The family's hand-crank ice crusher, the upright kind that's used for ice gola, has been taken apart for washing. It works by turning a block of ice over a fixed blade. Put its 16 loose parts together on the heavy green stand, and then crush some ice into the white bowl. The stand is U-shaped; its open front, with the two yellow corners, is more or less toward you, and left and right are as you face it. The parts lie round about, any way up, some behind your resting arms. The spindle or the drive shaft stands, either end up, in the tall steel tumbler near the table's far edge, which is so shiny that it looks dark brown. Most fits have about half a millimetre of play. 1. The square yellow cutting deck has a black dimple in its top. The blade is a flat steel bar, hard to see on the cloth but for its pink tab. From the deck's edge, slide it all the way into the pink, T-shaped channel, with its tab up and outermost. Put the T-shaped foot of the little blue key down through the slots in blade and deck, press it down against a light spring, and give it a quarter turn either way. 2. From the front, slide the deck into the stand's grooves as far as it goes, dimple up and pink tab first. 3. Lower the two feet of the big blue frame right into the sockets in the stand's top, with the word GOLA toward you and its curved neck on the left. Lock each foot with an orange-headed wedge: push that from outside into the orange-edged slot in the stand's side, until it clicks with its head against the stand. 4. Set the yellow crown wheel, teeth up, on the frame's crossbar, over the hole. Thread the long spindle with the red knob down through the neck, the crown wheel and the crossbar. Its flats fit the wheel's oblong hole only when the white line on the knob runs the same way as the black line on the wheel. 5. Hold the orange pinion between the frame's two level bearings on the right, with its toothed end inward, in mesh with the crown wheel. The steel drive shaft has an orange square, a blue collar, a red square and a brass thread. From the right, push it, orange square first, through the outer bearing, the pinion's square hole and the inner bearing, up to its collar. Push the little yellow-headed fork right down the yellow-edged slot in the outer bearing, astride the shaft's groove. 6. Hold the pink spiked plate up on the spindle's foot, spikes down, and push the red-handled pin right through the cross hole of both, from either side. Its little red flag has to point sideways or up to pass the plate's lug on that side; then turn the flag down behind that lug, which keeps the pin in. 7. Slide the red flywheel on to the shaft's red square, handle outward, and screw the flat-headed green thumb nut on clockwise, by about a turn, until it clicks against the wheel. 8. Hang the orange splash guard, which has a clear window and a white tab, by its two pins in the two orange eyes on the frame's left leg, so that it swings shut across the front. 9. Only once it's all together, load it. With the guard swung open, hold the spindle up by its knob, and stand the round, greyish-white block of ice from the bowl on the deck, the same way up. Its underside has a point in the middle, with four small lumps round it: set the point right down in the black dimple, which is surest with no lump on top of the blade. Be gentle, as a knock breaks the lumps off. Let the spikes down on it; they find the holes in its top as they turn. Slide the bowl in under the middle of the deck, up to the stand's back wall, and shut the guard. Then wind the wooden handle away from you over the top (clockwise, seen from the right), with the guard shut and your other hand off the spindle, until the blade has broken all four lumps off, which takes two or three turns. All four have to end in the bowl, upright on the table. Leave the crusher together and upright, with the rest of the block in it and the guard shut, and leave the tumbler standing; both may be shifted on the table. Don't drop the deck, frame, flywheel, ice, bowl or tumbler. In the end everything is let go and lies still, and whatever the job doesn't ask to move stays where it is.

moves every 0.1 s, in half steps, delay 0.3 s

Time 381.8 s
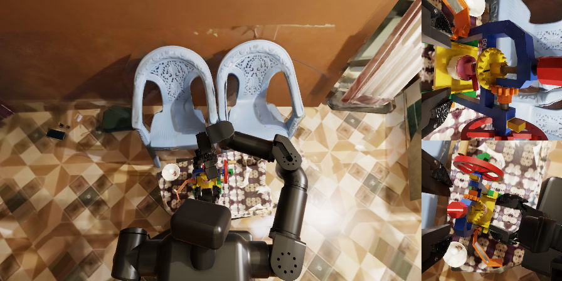C565 R489768342499600499405499470046e564691315 L488814329496561579600502503063e413763241

L363458528498544540483e370398537
L364460526498546542480e384384530
Re502510501 L361460527498546542487
Re502510501 L385476522499538539492
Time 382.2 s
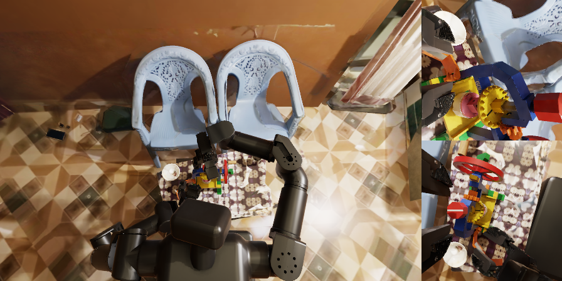C565 R489768342499600499405499470046e565691315 L465809332504563577593526474042e388749248

L410490519501532535500
L440512508497530529500
L447522508498528527500
L459540505498528527500
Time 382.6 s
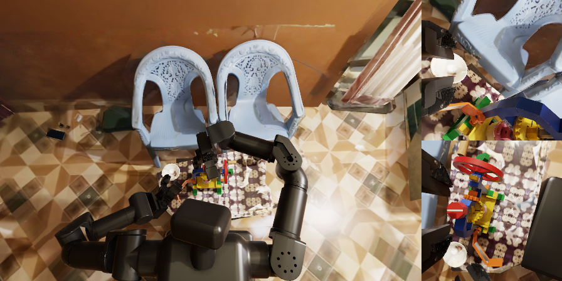C565 R489767342499600499405499470046e565692315 L442804336510567574571547448027e370728252

L466552503498528527500
L480576501497530529500
L491596501496534531500
L500604496496534531500
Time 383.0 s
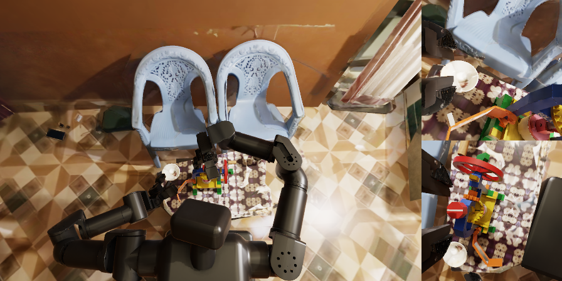C565 R489768342499600499405499470046e565692315 L433810337512570570549557434027e367722254

L498596499497532529500
L503572499496524520500
L500550500498518514500e517526505
L501522503500508506500e510514497
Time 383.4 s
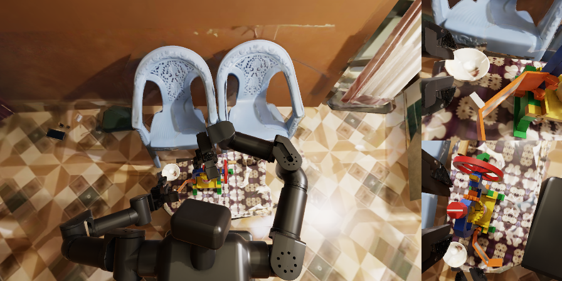C565 R489768342499600499405499470046e565692315 L431828337512575565519563424027e371729257

L499508497
hold
hold
hold
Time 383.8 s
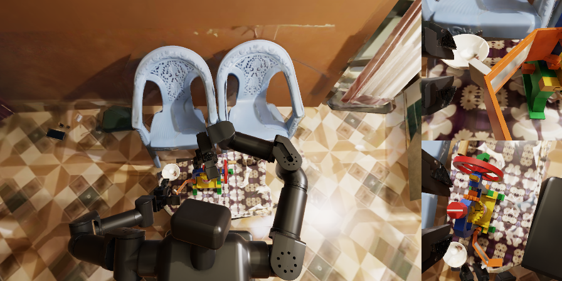C565 R489768342499600499405499470046e565692315 L431837337513577563506563422027e374733258

L503512510
L503524519
L508532529
L508536534500502500500
L506528528
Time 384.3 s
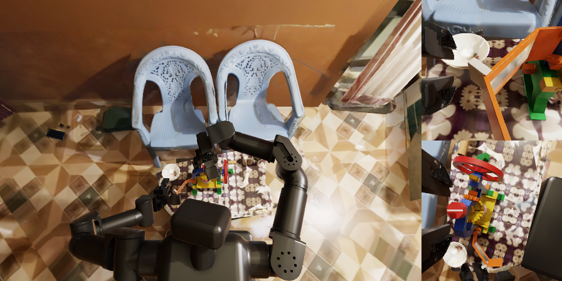C565 R489768342499600499405499470046e565692315 L431838338513577563506562422027e375734259

L502516520
L504508512
L505506509
L504504506500502500474
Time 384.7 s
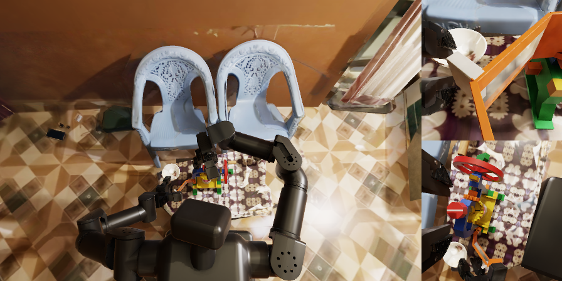C565 R489768342499600499405499470046e565692315 L432845343513577562506562422027e378738261

L502500505500502500474
L500498504502500501482
hold
hold
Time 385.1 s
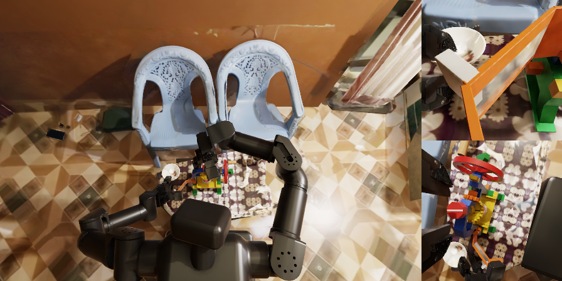C565 R489768342499600499405499470046e565692315 L433846344513577562505562422012e379739262

hold
hold
hold
hold
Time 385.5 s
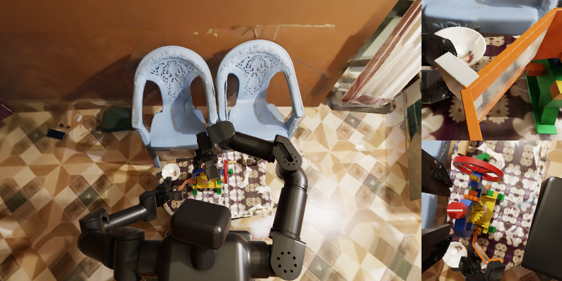C565 R489768342499600499405499470046e565692315 L433846344513577563505562422004e379739262

hold
L500490500
L500482500
L497474501
L488470504
L490474504
L491482505
L490490503
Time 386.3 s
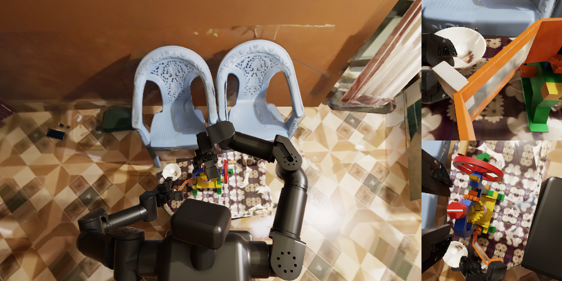C565 R489768342499600499405499470046e565692315 L434843344514577562505562422004e379738262

L490494504
L490496504
L490498504
L490498504
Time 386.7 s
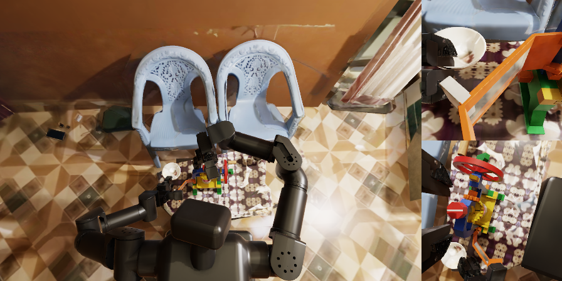C565 R489768342499600499405499470046e565692315 L434840344514577563505562422004e378737262

L490498504
L490498503
L490498503
L492498503
L493498501
L493498501
L493498501
L495498502
L495498502
L497498503
L497498501
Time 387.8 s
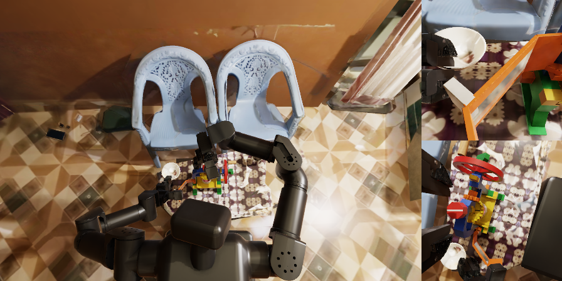C565 R489768342499600499405499470046e565692315 L433840344513577563505562422004e377736262

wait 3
R513502501493512506500 L477500477
R527504502486524514500 L454500455
R543510505478540521500 L438506431497500501497
R550512505475548524500 L441504424
R556512506472550525494 L464504431496502498497
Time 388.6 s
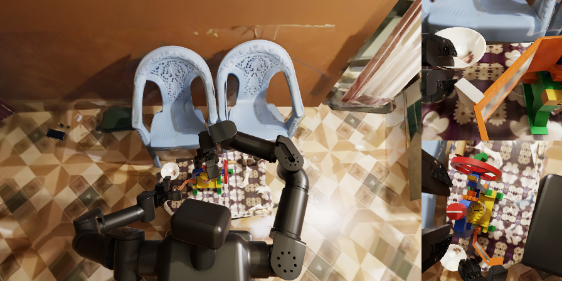C565 R491768342496600496403495475046e568693314 L431839342513576563505563423004e375734260

R554512505472550527494 L485506442
R556512506472550527492 L511506446
R558512507472550525495 L523506445
R557512508472550525494e564536444 L544508440
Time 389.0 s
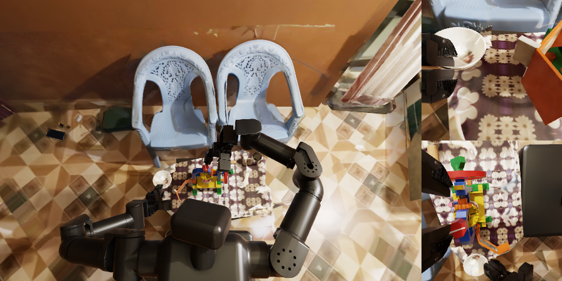C565 R502770344472594482405474516043e585698306 L421839329514577562505562422004e369727254

R557514508472552525500e559536442 L562508439
R555514509472552527500 L597510427
R555514509472550525500 L614510422497502497497
R556518510470550525500 L626510415496504494497
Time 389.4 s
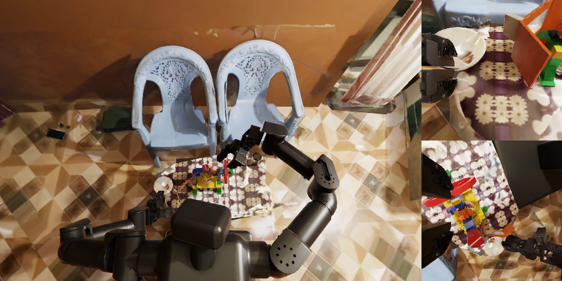C565 R513772345451584478420466549037e597703297 L425840320513577562505562422004e370728252

R556522512470550525500 L622510418498504495497e560574464
R554528516472552525500 L620510419e570576462
R551530517472552525500 L620510418
R543532516474544522500 L607508440
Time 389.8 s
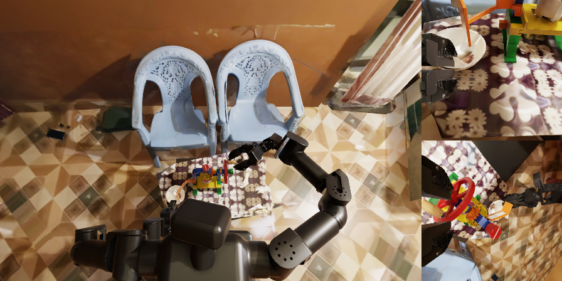C565 R523774347429568485450466580035e607708286 L445841306514577562504562421004e378740249

R536534513478536517500 L595506459
R524524510484526513500 L577504486
R519520506488520508500 L574502498499502497497
R507510505494510504500 L565498520
